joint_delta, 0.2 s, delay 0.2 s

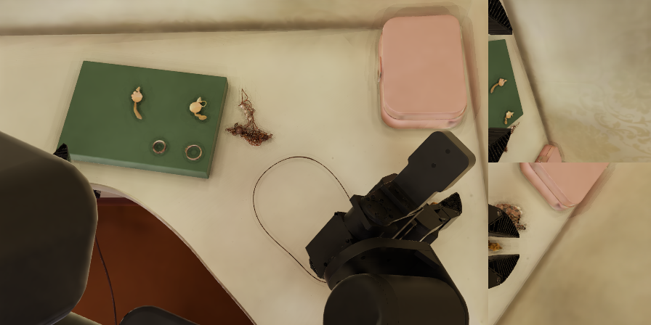R joints 16 -13 10 -127 -52 40 -67, 391 -250 48, 60 -35 -72, -50 -87 0, 20. L joints 73 13 6 -147 10 -4 -1, 257 225 190, 94 -15 -30, -15 -99 2, 105. Camera 68 -185 870, 31 22 -93, 38 -92 -9

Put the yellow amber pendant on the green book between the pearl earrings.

R498480515515489468497501
